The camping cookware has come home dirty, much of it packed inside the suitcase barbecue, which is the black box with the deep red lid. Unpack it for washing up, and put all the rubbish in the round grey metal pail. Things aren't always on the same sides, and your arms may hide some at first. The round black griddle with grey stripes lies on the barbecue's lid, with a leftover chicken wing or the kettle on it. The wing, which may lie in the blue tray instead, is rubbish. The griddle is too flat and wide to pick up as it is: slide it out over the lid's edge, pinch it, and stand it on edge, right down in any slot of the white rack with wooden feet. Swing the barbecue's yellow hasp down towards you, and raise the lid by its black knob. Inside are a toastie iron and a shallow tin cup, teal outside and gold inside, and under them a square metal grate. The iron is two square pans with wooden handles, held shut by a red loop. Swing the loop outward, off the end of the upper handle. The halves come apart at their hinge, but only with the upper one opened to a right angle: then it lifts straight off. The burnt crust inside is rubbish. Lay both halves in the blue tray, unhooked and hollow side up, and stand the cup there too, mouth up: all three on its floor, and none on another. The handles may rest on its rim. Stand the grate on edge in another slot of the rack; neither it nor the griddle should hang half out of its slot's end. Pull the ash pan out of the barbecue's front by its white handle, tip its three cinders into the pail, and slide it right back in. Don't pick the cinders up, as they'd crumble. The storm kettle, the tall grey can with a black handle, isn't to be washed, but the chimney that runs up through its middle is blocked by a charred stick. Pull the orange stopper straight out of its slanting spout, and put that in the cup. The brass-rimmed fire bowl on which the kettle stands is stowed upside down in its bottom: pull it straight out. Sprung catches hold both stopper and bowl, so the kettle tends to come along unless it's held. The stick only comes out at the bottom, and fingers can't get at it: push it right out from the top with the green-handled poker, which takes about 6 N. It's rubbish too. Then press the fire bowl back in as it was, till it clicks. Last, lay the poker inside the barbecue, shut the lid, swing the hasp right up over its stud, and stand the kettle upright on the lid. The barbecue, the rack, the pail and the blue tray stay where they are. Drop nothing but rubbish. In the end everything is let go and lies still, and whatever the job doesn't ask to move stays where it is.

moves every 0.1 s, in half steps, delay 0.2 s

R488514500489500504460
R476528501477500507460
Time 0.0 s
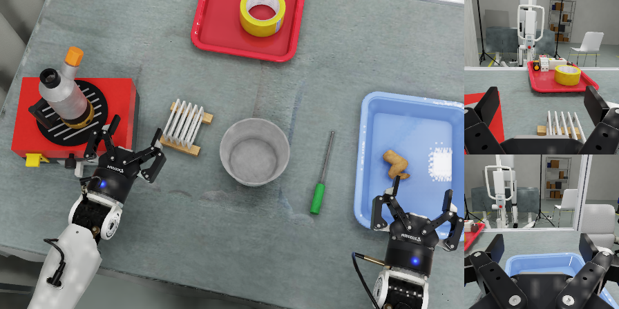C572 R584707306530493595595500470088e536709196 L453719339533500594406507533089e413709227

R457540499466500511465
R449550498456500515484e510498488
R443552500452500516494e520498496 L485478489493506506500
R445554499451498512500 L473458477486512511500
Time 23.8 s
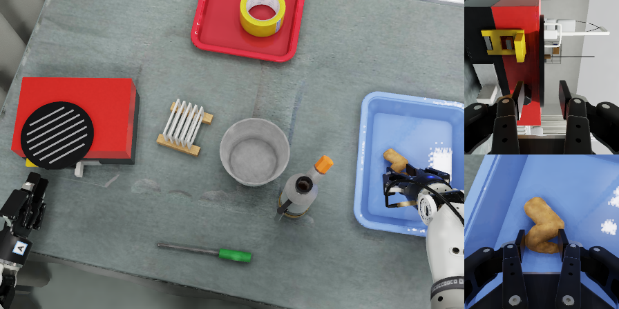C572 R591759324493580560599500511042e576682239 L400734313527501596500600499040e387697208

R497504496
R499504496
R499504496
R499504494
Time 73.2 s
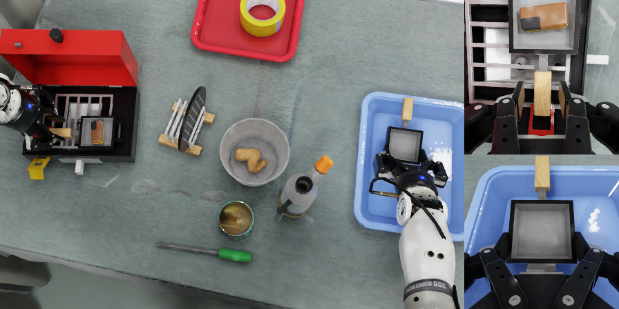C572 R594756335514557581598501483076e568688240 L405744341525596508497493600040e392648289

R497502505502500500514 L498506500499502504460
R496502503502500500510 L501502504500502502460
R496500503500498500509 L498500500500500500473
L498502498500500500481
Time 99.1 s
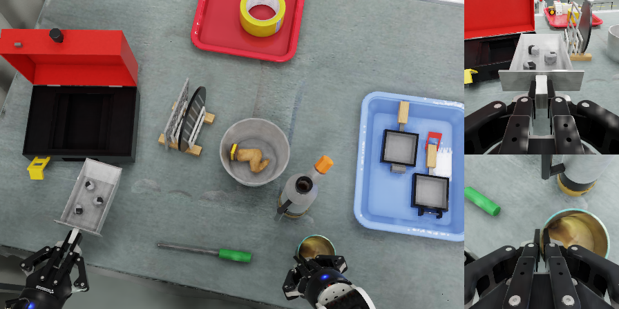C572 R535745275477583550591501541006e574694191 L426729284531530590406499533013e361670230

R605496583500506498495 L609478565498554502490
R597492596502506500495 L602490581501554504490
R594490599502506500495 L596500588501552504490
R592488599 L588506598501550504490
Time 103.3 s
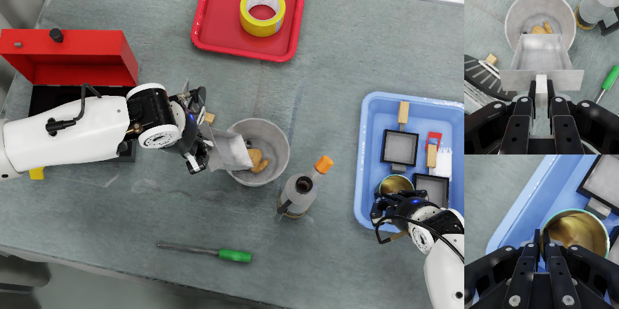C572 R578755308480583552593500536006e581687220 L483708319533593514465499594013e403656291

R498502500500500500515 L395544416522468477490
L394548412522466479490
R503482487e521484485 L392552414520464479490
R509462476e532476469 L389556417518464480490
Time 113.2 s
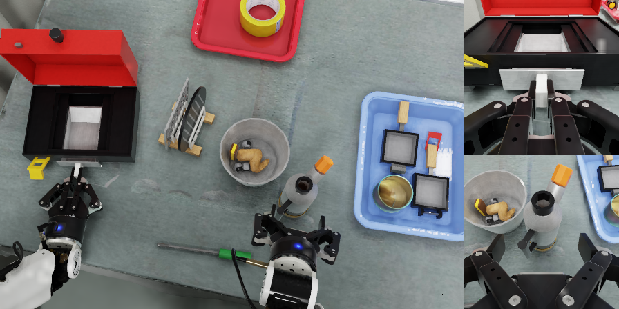C572 R529721293520567571596501472087e547707204 L413755323501525597400500501013e382694236

L503502514
L503502514
L504502507
L500500500
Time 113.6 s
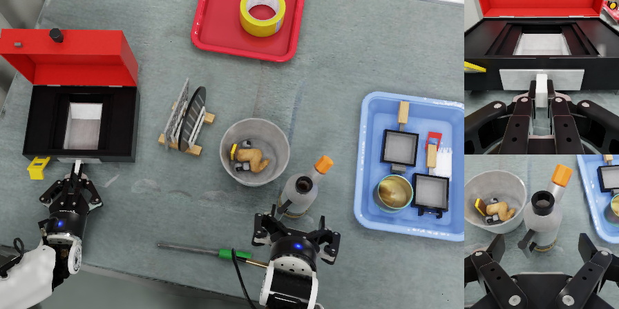C572 R529721293520567571596501472087e547707204 L413755325501525597400500501013e383695237

L500500500
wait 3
R506518517
R512538536
R518546547e483504516
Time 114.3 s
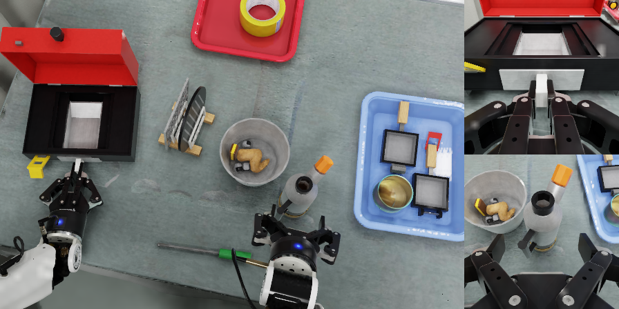C572 R529722293520567571596501473087e547707204 L413755326501525597400500501013e383695238

R516546550e477504519
R512546547
R514542548
R511524532
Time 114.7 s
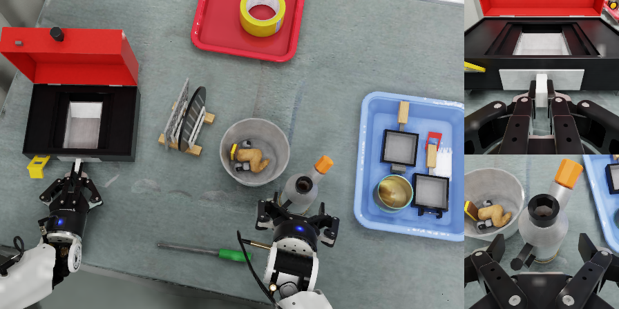C572 R532732302520568571596501473087e545708207 L413755326501525597400501501013e383695238

R505508515
R504502507500502500460
R503500505500502500460
R503498504502500500460
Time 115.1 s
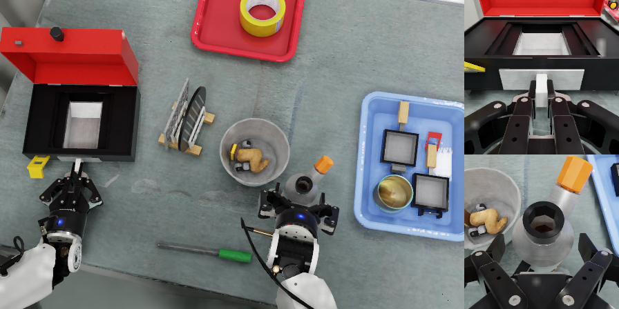C572 R533737307520568571596500472082e544708210 L413755326501525597400501501013e383695238

R500498502502500500460
R502498502500500500460 L500500500500500500520
R502498502500500500460 L500500498500500500520
R499474494 L500500498500500502516
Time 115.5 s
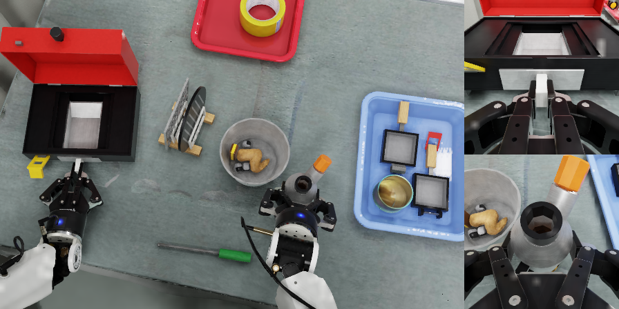C572 R533737307520568571596501472065e544708211 L413755326501525597400501501014e383695238

R497448486
R478442472504478499490 L503494475
R463452461504458499490 L504488450
R459468447502450500490 L540494439495516503540
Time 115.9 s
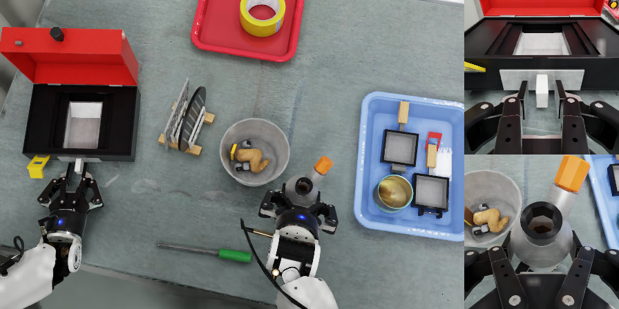C572 R532731305518568571597501475065e546707210 L413755325501525597400500501031e382694237

R459470447502448500490 L578496443489530506540
R455474452502448500490 L604498452487538507540
R455476458502450498490 L614496458487540507526
R446490476502450498490 L619494463487540507514
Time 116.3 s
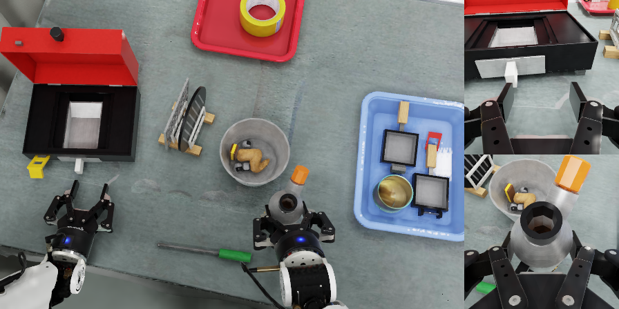C572 R522725295491568573599502511065e557704204 L424753314514530594401498515068e379692235

R438500494504448499490 L619492465487540507505e511504524
R440512514504448501490 L619492465489542506500e516506527
R444522528502448500490 L621494463489540506500
R451526539502450500490 L621492465489540506500
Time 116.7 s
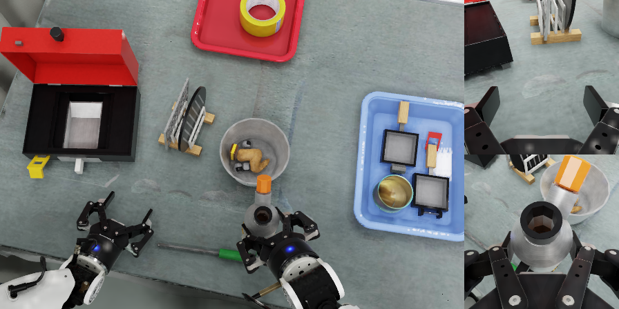C572 R508725291461568562586502551065e565700208 L451753304541542581412496547088e381692241

R454524544504452501490 L626490466489542504500
R470528533504470501490 L621490465489542504500
R486534519502488500490 L622490467489540506500
R493526506 L601490475491532504500
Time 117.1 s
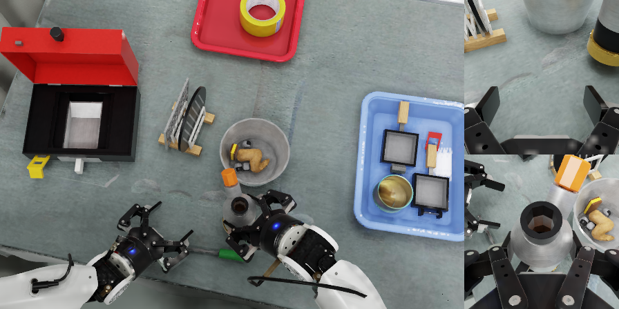C572 R500732298445568549567501574065e566698218 L472754297558551563428497569088e386693249

R493510504 L582488481494526501500e542512526
R495498505 L539496492498514502500e522508508
R495496503 L515496501
R496496503
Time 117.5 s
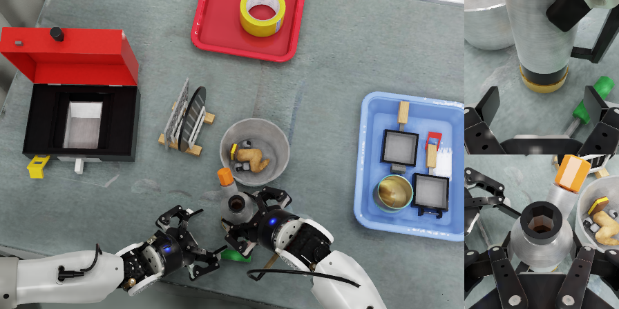C572 R499737299444568547565501576065e565698220 L491752291568557546444500583088e394695256

R496496503
R496496503
R496496503
R496496501
R498496500
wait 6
L512510510
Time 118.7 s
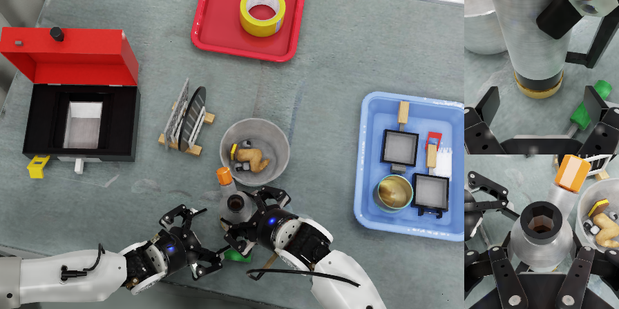C572 R499736299444568547565501576065e565698220 L492752291569557546445500583088e396696256

L524520519
L533524524
L535524523
L535524523
L535524521
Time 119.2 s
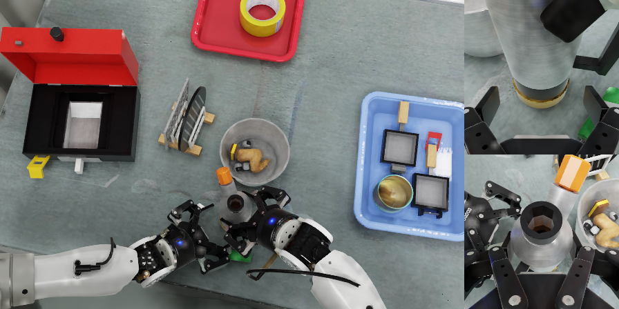C572 R499736299444568547565501576065e565698220 L496756295568557546445499583088e401697257

L523514514
L514506507
L505502503498500498460
L502500502498500498460
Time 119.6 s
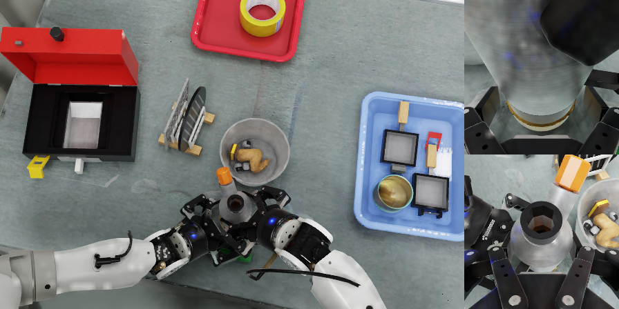C572 R499736299444568547565501576065e565698220 L501760298568557546445499583088e408699259

L502500500500500500460
L500500500500500500460
L500500500500500500460
L500500500500500500460
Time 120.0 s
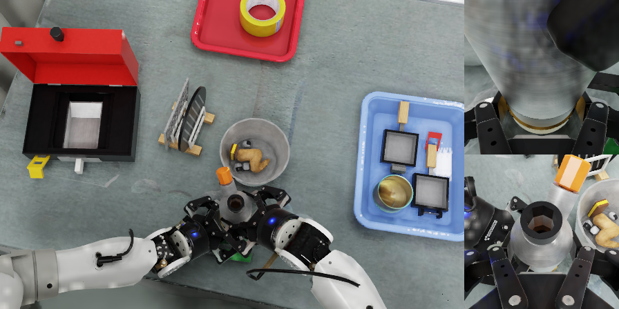C572 R499736299444568547565501576065e565698220 L501761299569557546445500583069e408699259

R500494500
R500486500
R500478500
R498476500
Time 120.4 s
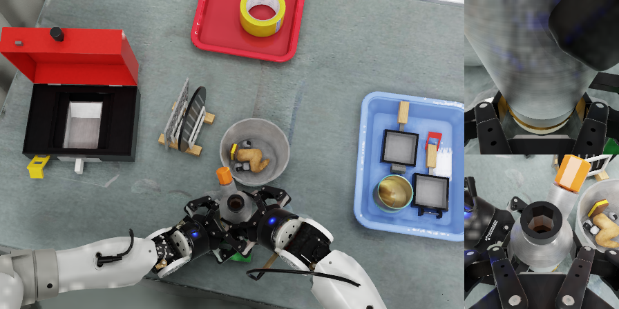C572 R499736299444568547565501576065e565698220 L502760299569557546445500583069e408699259

R500466500
R502454500
R505426515
R512408526
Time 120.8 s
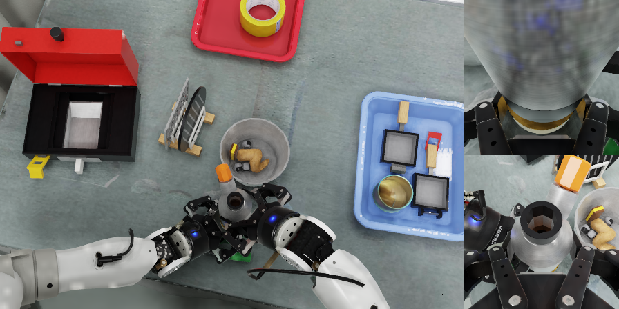C572 R498729299443568547564501576065e566697222 L501761299568557546445500583069e408699259

R523430571
R534466603
R541488618 L502500498500500500518
R536492617 L500498498500500500518
